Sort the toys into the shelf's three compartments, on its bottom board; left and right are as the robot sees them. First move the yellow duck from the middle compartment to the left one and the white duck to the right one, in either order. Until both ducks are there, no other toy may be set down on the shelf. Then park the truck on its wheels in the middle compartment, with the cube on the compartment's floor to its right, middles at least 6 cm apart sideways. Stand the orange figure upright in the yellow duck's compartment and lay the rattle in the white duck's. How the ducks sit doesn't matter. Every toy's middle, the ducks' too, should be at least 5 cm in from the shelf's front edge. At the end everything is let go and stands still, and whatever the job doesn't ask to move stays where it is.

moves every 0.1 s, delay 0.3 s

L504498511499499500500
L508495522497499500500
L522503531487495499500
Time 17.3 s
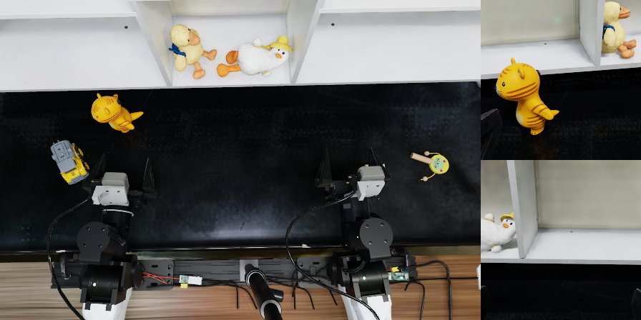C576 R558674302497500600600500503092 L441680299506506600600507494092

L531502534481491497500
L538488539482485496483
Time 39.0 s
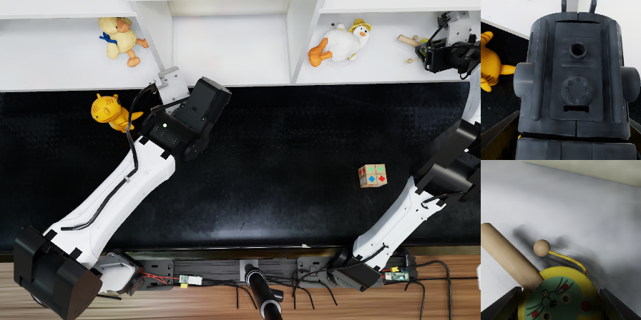C576 R618693374482574565596499528049 L468677331472572564591500541060

R493500505502498503530 L512520573502498503490
R495491497502498503521 L506522564500499504490
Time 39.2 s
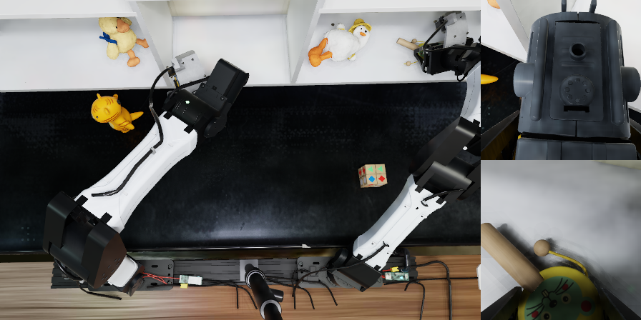C576 R619696374484576563597499526049 L475679341471571564591500541060

R497483490501498503500 L506523555499500504490
R498481476 L503528536497502504490
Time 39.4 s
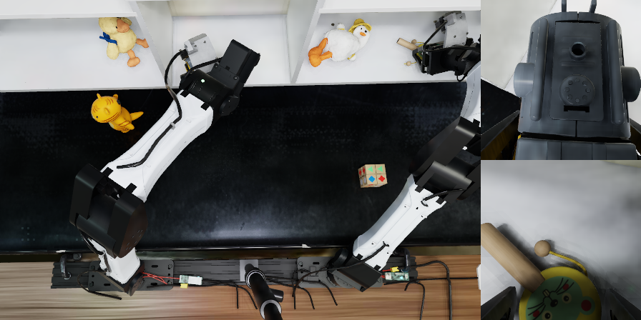C576 R619696374484576563597499526067 L479681353471570565590498543060

R498479469503499500500 L500533523495503504490
R493491452504500499500 L496535514494503504490
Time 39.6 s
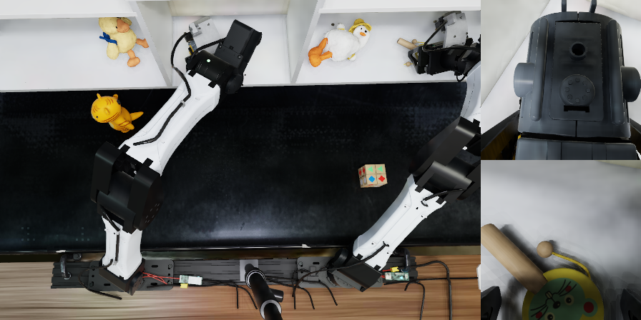C576 R618696374482576563596501526077 L481684364470569566590497544060

R486507441503502500500 L496533513495503503490
R474514431501504502500 L497525509496502503490
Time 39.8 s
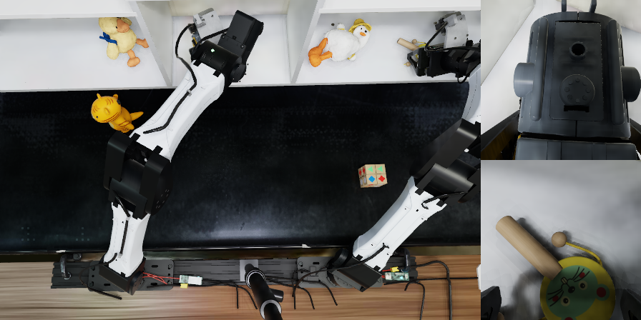C576 R617693370481576562596502527078 L482687369470570565590498543060

R469513428500506503500 L498518506497502503490
R467508427501507502500 L499507502500500503530
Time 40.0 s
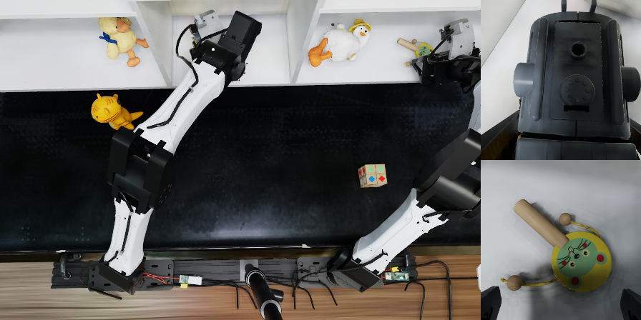C576 R617691362483574565597499525078 L481691371470571564591500542060

R468505428502509502500 L500497499502498502530
R469509428501510502500 L503489492502498502521
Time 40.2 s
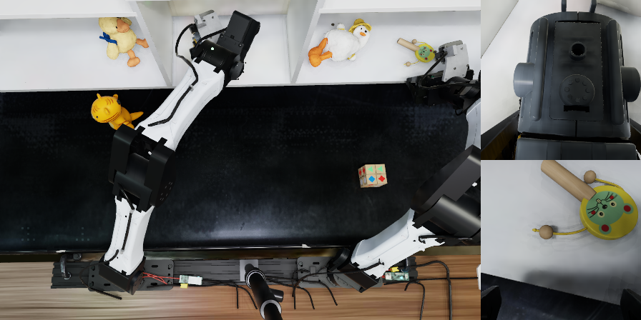C576 R612693350485574565597499523078 L481692372471571564591500542060

R470514428500511503500 L503482486502497502500
R471519428500511503500 L504473475503498502500
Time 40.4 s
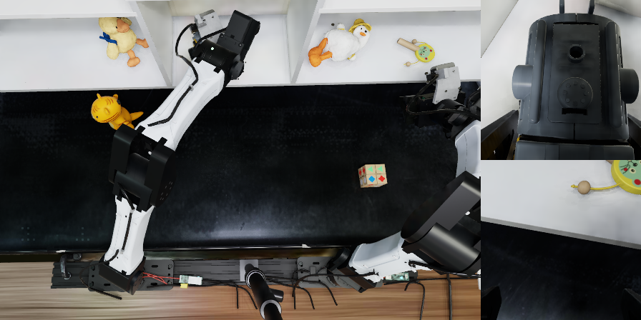C576 R607693338487573567598499520078 L481692372471571564591500541077

R473521428500510502500 L504462469505499502500
R473524430499506502500 L493460453510500504500
